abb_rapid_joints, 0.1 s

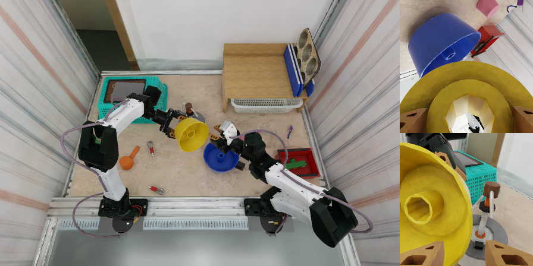R joints 35 55 20 27 -16 -9, 254 -75 203, 62 77 -15, 78 -61 12, 27. L joints -18 105 79 -55 64 -56, 293 49 167, -22 -87 -44, 64 -47 61, 56. Camera -168 -28 960, 48 1 -88, 0 -100 -1
T_ROB_R: MoveAbsJ [35.1,55.5,20.0,27.1,-16.2,-9.2], vmax, fine, tool0;
T_ROB_R: g_MoveTo 27.2;
T_ROB_L: MoveAbsJ [-18.4,104.7,78.7,-55.0,63.8,-56.4], vmax, fine, tool0;
T_ROB_L: g_MoveTo 56.1;

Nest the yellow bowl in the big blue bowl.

T_ROB_R: MoveAbsJ [37.0,64.4,20.5,37.2,-13.6,-7.7], vmax, fine, tool0;
T_ROB_R: g_MoveTo 27.3;
T_ROB_L: MoveAbsJ [-18.3,104.8,78.8,-55.1,63.5,-55.8], vmax, fine, tool0;
T_ROB_L: g_MoveTo 15.1;
